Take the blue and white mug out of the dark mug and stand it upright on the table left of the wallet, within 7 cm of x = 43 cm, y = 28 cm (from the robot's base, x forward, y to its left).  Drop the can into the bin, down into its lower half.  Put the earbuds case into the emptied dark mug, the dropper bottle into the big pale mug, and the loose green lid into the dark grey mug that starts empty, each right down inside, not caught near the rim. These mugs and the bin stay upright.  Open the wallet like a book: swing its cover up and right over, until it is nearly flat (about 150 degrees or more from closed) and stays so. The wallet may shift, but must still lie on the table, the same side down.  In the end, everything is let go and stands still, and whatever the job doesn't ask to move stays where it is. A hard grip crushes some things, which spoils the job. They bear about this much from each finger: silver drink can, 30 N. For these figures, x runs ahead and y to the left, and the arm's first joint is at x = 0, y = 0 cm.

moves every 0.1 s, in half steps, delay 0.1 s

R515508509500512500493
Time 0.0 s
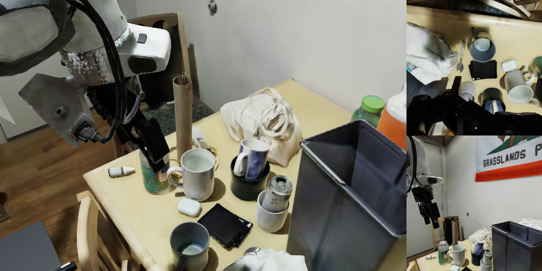C541 R476603355517598505434508575084e367527283

R529516516500522500493
R558530533502544500495
R583540545502560500500
R601548556502570502500
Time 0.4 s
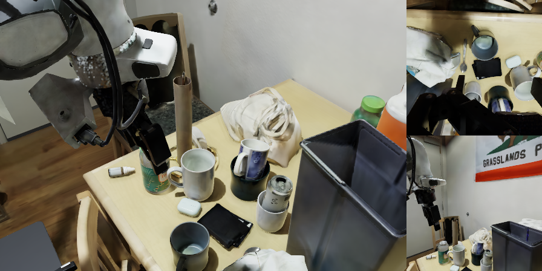C541 R481607357518598503447507584077e372525288

R612552566500576502500
R618554569502580504500
R622554571502580502500
R624552569500580502500
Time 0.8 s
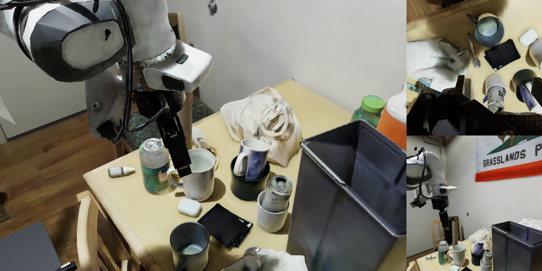C541 R492614364518598499477505597078e384520299

R624552569500580502500
R624552571500582502500
R624552571502582500500
R628556573502580500500
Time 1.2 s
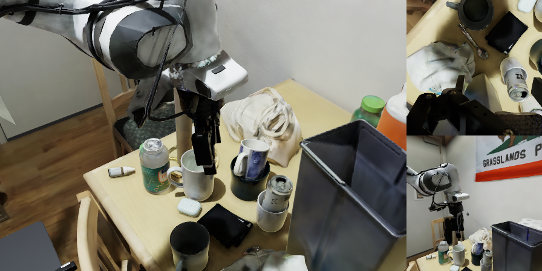C541 R507622373515599493517504598078e403519311

R632558575502578502500
R637564576500580502500
R641570578500580504500
R632574573500582504500
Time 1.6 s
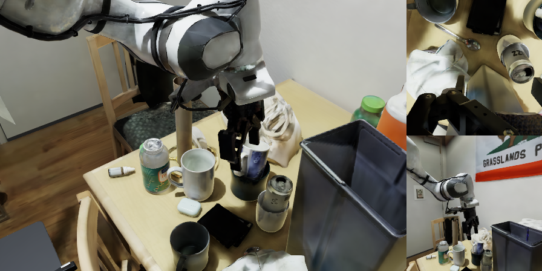C541 R523630382512599491554501584078e424525320

R622574567500582502500
R601570552498582502500
R582562541496580502500
R558548529496572500500
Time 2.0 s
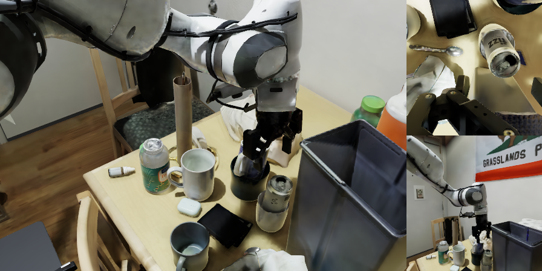C541 R539643391506599489585501552078e443538330

R541536520498562500500
R523518515498542500500
R513502509500524502500
R506492508500514502500
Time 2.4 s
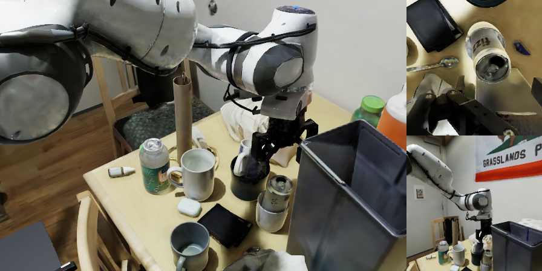C541 R544649392504599487595501532078e449544334

R502490506500508502500
R500492506500506502500
R498494506500506504500
R498496506
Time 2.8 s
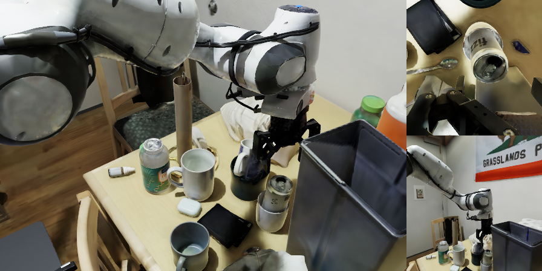C541 R544648393503599487596501529078e449545334

R500498504
hold
hold
hold
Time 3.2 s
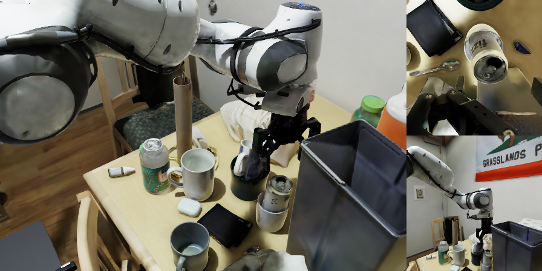C541 R544648394502599487596502527078e449546335

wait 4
R500524496
R498550492
R497572488
R499588488
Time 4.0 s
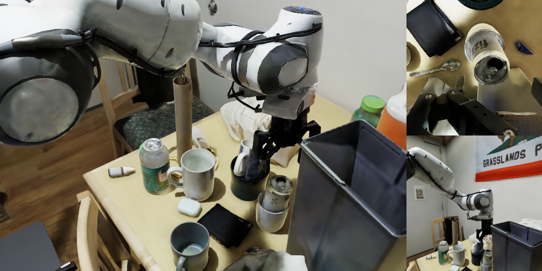C541 R544651393501599486596503527078e450547336

R499582488
R499570490
R502556492
R502550492
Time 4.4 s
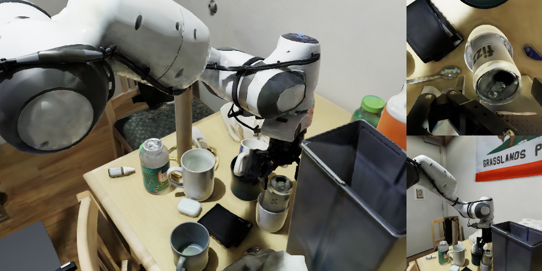C541 R544662391500599486596504527078e453550337

R502534494
R500520496
R500510498
hold
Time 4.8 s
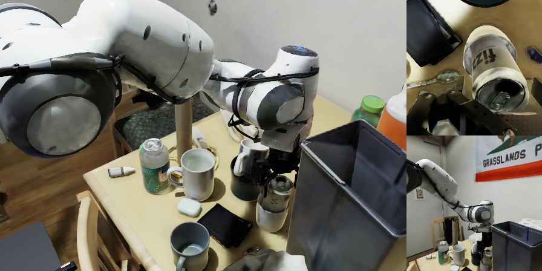C541 R544667391500599486596504526078e454552337

hold
hold
R496502498500498496479
R496500496500498496479
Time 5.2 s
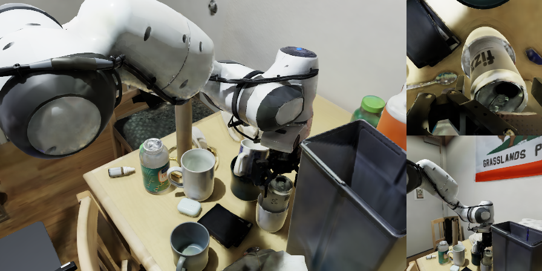C541 R545668391501599487596503527077e454552337

R496496494498498498481
R498492492498498498492
R498492494
R500494496
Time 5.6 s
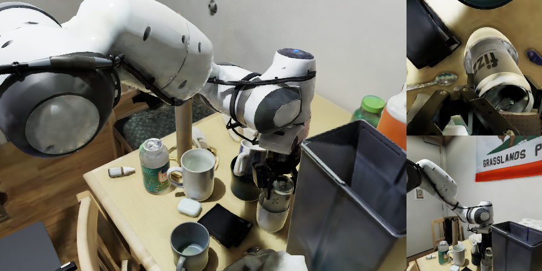C541 R544668391501599487596502527057e454552337

R500496498
hold
hold
hold
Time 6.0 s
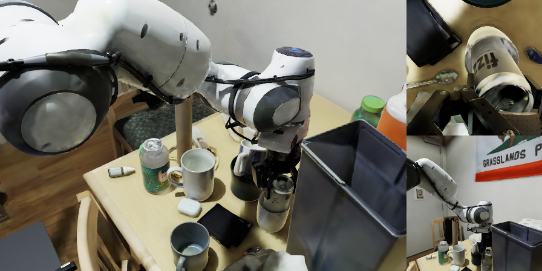C541 R544667391502599487596502528057e453551337

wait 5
R500474500
R500448500
R500406500
R498374498
R494354498
R490346501502500500500
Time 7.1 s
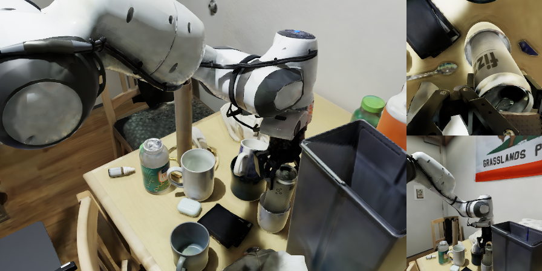C541 R545656390504599486596500527058e450547335

R484336503506498498500
R478328503510496495500
R472322502514496493500
R466318500516496493500
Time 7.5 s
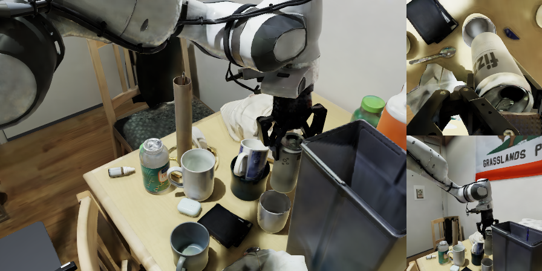C541 R545631390509599488596494526058e442538331

R462320496516494493500
R460322494514494493500
R461324492514494493500
R465326492514494493500
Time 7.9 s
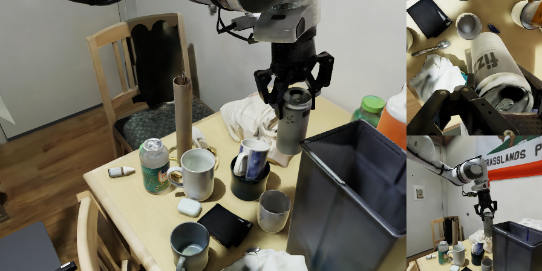C541 R543603389517598494596485525058e432530325

R487330479516492491500
R506334468518492491500
R545366439514492495500
R575396416510492501500
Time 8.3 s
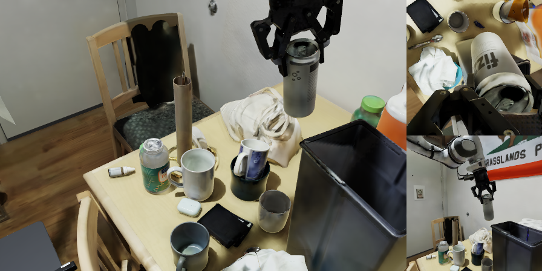C541 R542577384525597500594476524058e424525320

R606444398506492504500
R626480395504492506500
R627528411504492508500
R620564427504492508500
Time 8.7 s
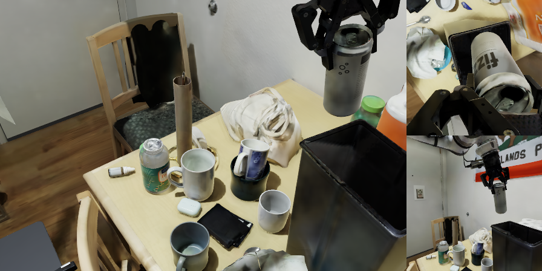C541 R554566365527596501593473524058e428526317

R592598457504492506500
R567616482504492504500
R540614504506490502500
R519606515506490502500
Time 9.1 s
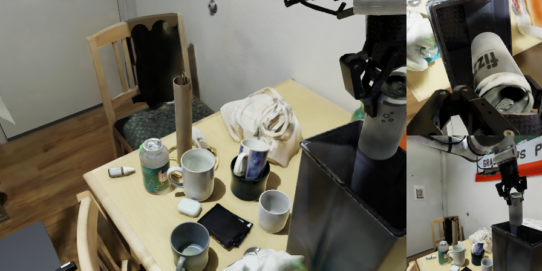C541 R567580355525597501594476524058e436530317

R507568516506492502500
R501536514506492502500
R501512514506494502500
R501502514506494502500
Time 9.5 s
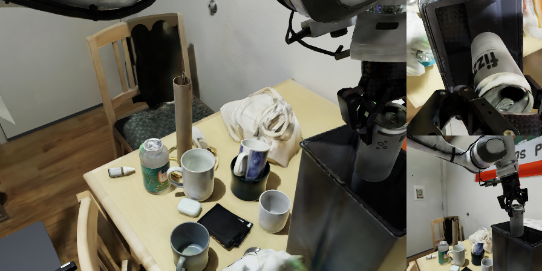C541 R569590355524597501594476525058e437531318

R501500514506494502527
R501500514506494502527
R503500510506494500525
R504500506504496500515
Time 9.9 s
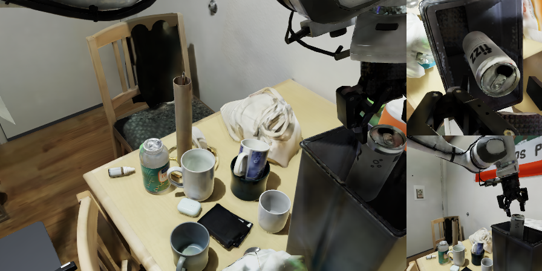C541 R568590357524597503594476526078e437531318

R504500502502498500506
hold
hold
hold
